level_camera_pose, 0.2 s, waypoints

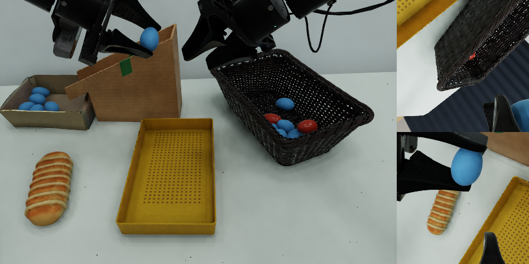R 1 196 389, -73 66 20, 66 57 49, 44. L -83 187 426, 76 61 21, 25 -58 78, 37. Camera 416, -2 66 75, 100 2 0
R500549347427566520566557549044 L479547356576561521525442578037

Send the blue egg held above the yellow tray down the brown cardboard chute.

R508553349434574515567548556044 L477547362570568522535440572000
